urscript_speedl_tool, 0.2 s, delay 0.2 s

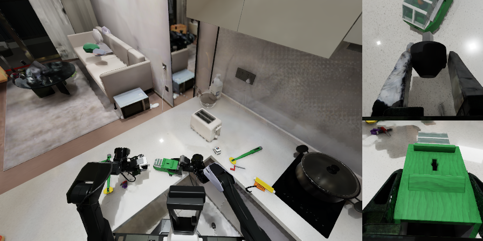R -67 902 477, -98 10 18, 18 0 98, 66. L -224 842 438, 51 75 42, 29 31 -91, 40. Camera 966, 0 72 70, 100 0 0

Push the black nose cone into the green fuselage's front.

speedl(in_tool([0.004, 0.000, 0.005, 0.00, -0.01, 0.03]), a=5) # right
rq_move(122) # right
speedl(in_tool([-0.094, -0.060, 0.082, -0.32, 0.84, 0.78]), a=5) # left
rq_move(187) # left
